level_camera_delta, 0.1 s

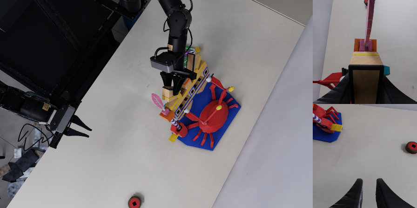R -231 735 66, 72 60 -34, -41 -3 -91, 15. L 52 735 209, -8 61 -79, -72 52 47, 31. Camera 964, 0 98 21, 100 0 0

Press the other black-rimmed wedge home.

R528504504500494497498 L500500500501499499521
